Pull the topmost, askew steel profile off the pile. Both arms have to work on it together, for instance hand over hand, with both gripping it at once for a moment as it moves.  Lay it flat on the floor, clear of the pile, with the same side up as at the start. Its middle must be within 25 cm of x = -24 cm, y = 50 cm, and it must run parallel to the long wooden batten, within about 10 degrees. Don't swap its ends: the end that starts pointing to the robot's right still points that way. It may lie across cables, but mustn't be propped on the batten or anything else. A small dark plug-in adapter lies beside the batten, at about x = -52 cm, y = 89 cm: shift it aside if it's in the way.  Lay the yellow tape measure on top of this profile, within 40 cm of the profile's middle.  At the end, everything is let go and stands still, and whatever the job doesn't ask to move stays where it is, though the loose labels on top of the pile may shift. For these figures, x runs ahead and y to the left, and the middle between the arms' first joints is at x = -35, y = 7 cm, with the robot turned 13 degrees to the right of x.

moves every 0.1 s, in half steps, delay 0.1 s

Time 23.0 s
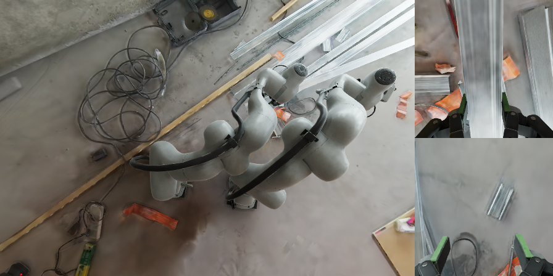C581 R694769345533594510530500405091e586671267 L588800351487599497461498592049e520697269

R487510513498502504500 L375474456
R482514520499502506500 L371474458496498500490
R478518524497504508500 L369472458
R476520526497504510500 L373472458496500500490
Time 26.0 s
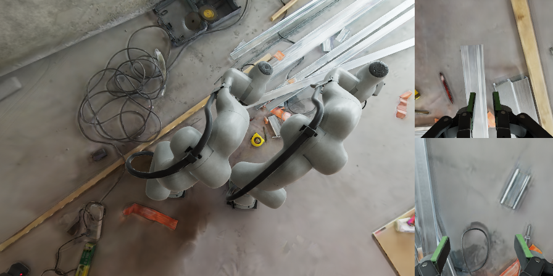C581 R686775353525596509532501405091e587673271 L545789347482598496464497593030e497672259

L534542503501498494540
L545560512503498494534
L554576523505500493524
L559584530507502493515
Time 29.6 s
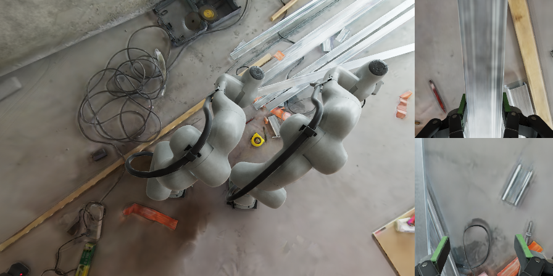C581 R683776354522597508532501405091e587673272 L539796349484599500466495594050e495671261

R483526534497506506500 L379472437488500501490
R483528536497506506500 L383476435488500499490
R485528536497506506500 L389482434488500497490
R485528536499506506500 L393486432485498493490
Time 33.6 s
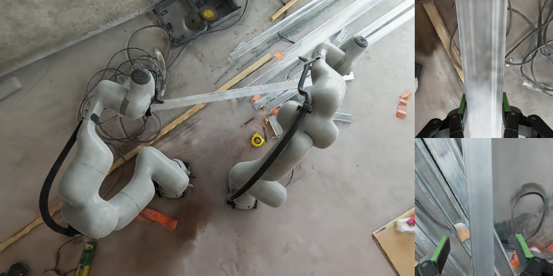C581 R658795383494600498523500403091e593694292 L425762327478597496475498597049e406683216

L480508478494506505490
L480508478494506505490
L482508478492506505490
R500502496 L482510478492506505490
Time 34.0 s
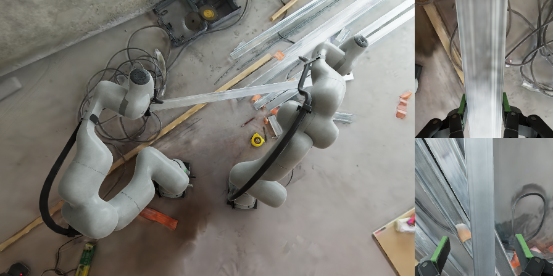C581 R659795383495600499523500403091e593694292 L425762327477597496475498597049e406683215

R500502496 L486510481494506503490
R500502496 L497508488496506500490
R500502496 L503506494
R500502496 L508504497
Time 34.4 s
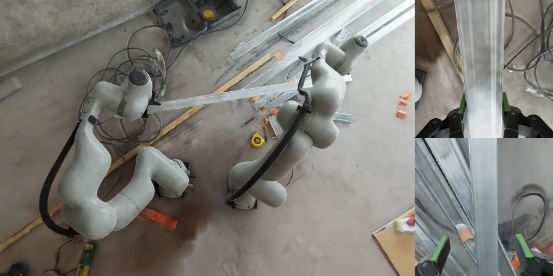C581 R659795383495600499523500403091e593694292 L422763325476597494476500597049e404685214

R500502496 L508502501
R500500496 L508502501
L506502501
L506500501
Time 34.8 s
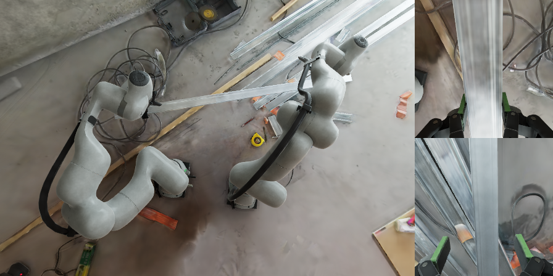C581 R659795383495600499523500403091e593694292 L422763324475597494478500597049e403686214

hold
hold
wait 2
R506510497500500502484
R514524497500500502484
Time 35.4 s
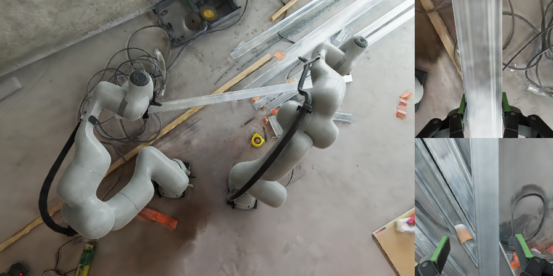C581 R659795383495600498523500403089e593694292 L422763324475597494478500598049e403686215

R524544496500500502488
R532562497
R534576499500498504500
R532584503
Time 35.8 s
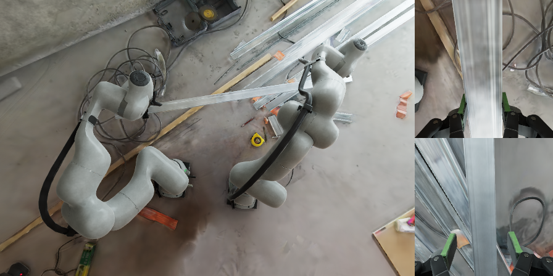C581 R661800381495600498522499402075e595696293 L422763324475597494478500598049e403686215

R527580507
R521572514
R514556519
R510542519504498504500
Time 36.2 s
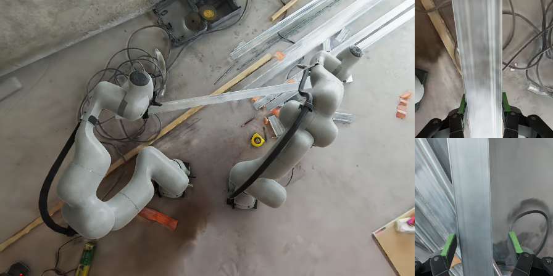C581 R664811379495600496522497402075e597701295 L423763324476597494478501598049e403686215

R506526520504498504460
R506514520505498506460
R506508520505498506460
R504506518505498506469
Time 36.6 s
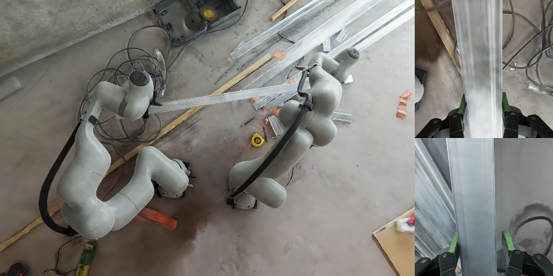C581 R665815380495600496522497402056e598704296 L423763324476597494478501598049e403686215

R503508514503498506479 L496500500
R503508512503498506481 L496500500
R503508512503498506481 L494500501
R501508512503498506481 L494500501
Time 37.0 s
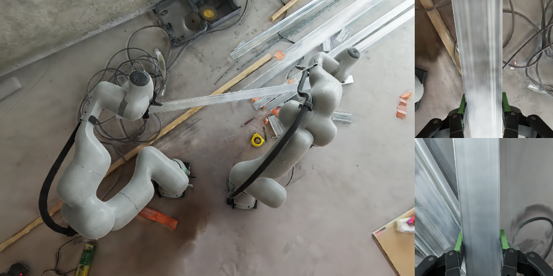C581 R665815380495600497522498402049e598704296 L423763325477597494479500598049e403686215

R501508512502498504490 L494500499
R501508512 L494500499
R501508510 L494500499
R501508510 L494500499
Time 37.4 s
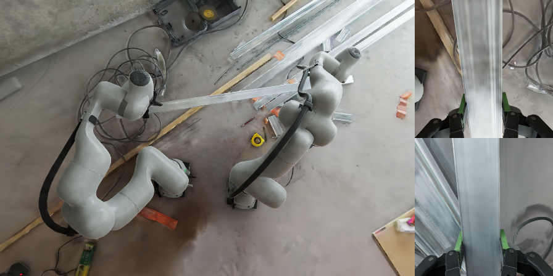C581 R665815380494600496522498402049e598705296 L423763325476597494479500598049e403686215

R493492509504496500490 L482508496502496500490
R484478506504496496490 L467516491502496498490
R466460501505496493490 L444530481503494494490
R451442495505496489490 L425544469503494492490
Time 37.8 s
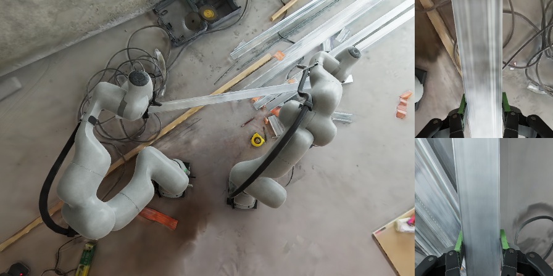C581 R663815382493600497523499403049e597703296 L422764324478597494478501598049e404687213

R444426485507496485490 L416550462505496489490
R440428478506496483490 L414550446505494491490
R441438468504496483490 L419546435505494493490
R444450461502498484490 L425542433505494493490
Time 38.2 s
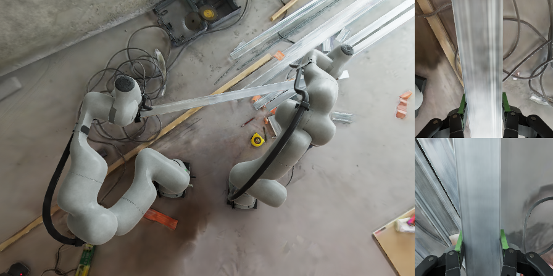C581 R651809384495600499526501403049e592696295 L410770319482598494475501597049e406691205

R444462457501498486490 L429540431506494495490
R444468457501496486490 L431540428504494498490
R446472459501496486490 L433538430504494498490
R444474459500496484490 L433536428504494500490
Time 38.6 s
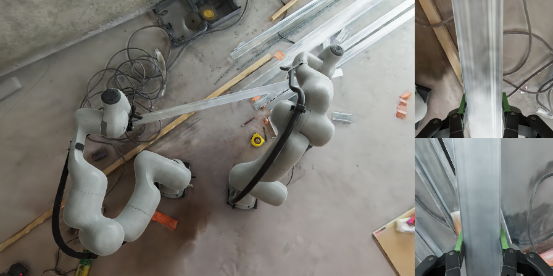C581 R640808382497600500529501404049e586689292 L400775309485599495472501596049e412699194

R442472459502496484490 L433534428504494500490
R442472459502496484490 L433532430504494500490
R442470459503496486490 L433532430504496500490
R440470462503496486490 L433532432504496500490
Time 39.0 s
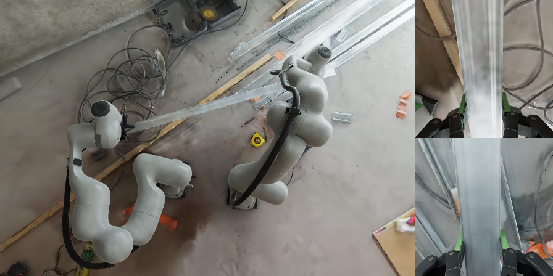C581 R628809381499600500532501405049e580684290 L390780299487599494468501595049e419704185

R442470461503498486490 L435532434504496502490
R440472464503498486490 L433532434504496502490
R438472464503498486490 L433532434504496502490
R440474464503498488490 L434530438504496502490
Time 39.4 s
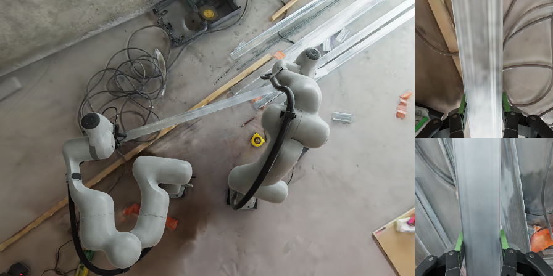C581 R618809379501600501535500406049e576680288 L382785290488599494466501594049e426709180

R436474464503498488490 L432528440504494500490
R434474464503498488490 L428528441506494499490
R434474464505498487490 L428526445506496499490
R432474462505498489490 L426526445506496499490
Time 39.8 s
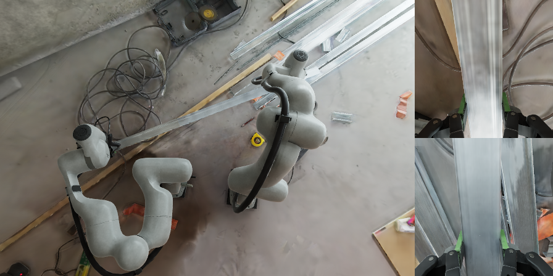C581 R606809377503600501539499408049e571677285 L374789279490599493462502593049e433712176

R432474460505500489490 L424526445506496501490
R434474460505500489490 L427526447506496501490
R432472460505500489490 L425528447506496501490
R430472459505500491490 L423528447508496501490
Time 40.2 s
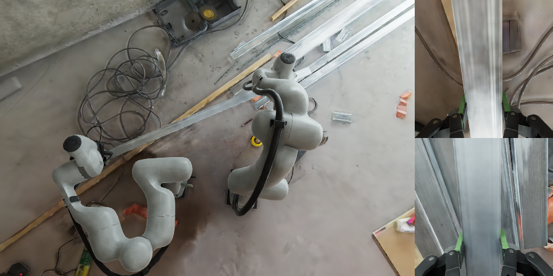C581 R592809374505600501543499410049e566674282 L363793267491599493459503591049e437715174

R432474458507500491490 L425526449508496501490
R431474456507500491490 L423526447508496501490
R431476454507500491490 L423526447506496501490
R431476456505500493490 L423526449506496503490
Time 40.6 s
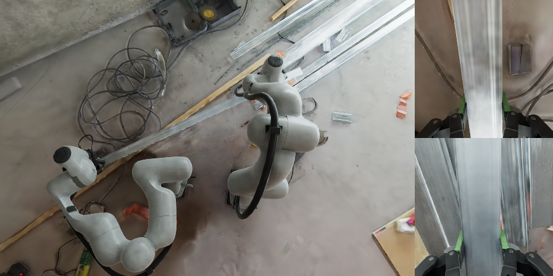C581 R580810371506600502546499411049e562671279 L354796257493599493456503590049e439717173

R431476454505502493490 L423526449506496503490
R429476455505502493490 L423528447506496503490e490516497
R431476452505502493490 L425528449506496503490e486516499
R431476450505502493490 L423526447506496503490
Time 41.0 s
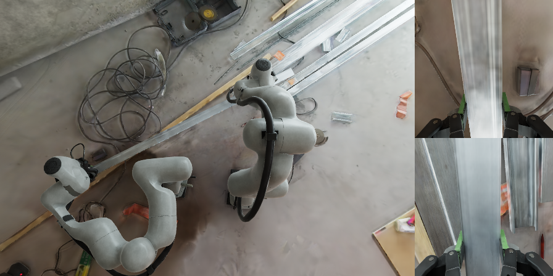C581 R568810368507600502548499412049e558670277 L345799248493600494454502589049e439718173

R431478448505502493490 L422526445506496503490
R433478448505502493490 L423526447504496504490
R430478446505502493490 L421526447
R430478444508502495490 L419526450504498502490
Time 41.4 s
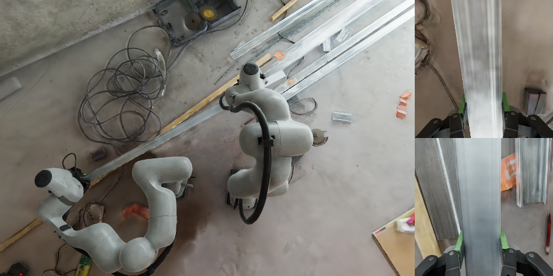C581 R556810363508600503550498414049e555668274 L336801237493600495452501587049e439719173

R432480444508504495490 L419526454504498502490e458510506
R434480444506504495490 L419528454e455510508
R434480442506504495490 L419528452502498502490
R434480444506504495490 L421528449
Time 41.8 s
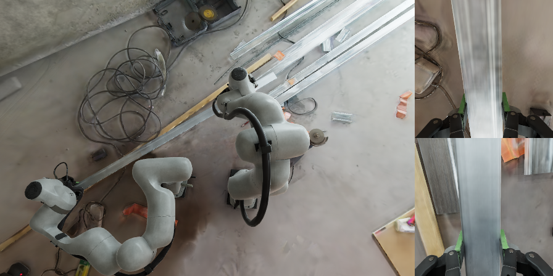C581 R543810358509600504553498415049e552667271 L327802226493600495450500586048e436720173

R434480442506504495490 L421526447500496502490
R434482440506504497490 L420526445
R436482440506504497490 L423526447
R436482440506504497490 L421526447502496502490
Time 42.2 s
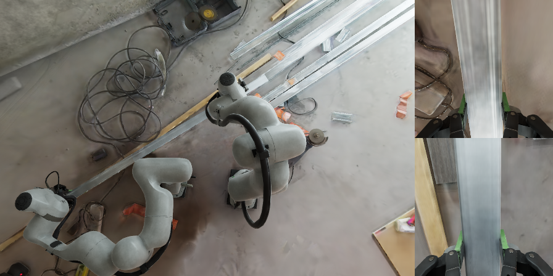C581 R531810352509600504554498416049e549666269 L317804216493600495448500585048e432721174

R434480440506504497490 L421528447
R436480442508504497490 L423530449e443518516
R436480442508504497490 L423532449502496500490e441520518
R438480442508504497490 L423532449
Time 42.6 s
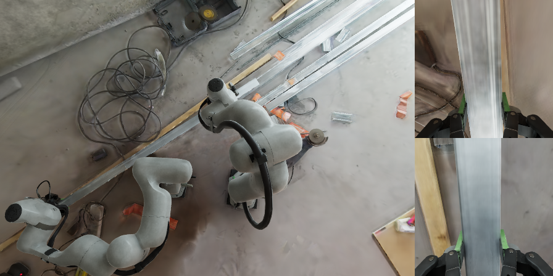C581 R516811344509599504556498417049e546665266 L306804203491599494446500584048e426723175

R440480444508504497490 L425530451
R438480444508504497490 L425530451502496498490
R438480444508504497490 L425532449502496498490
R440480446506504497490 L427534451502496498490
